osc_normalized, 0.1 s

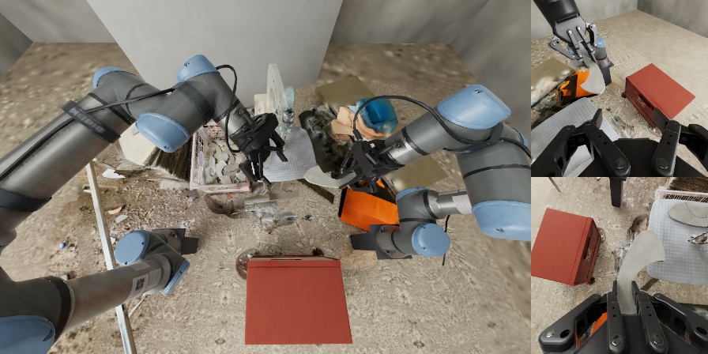R 178 -178 671, -7 33 -94, 98 22 0, 26. L 193 34 717, -41 -58 -71, -82 58 0, 85. Camera -4 80 1154, 39 -2 -92, -2 -100 1

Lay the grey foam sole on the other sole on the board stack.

[-0.057, 0.086, 0.005, -0.003, -0.003, -0.015, 0.99, -0.005, -0.099, -0.018, 0.003, 0.000, -0.047, -0.95]
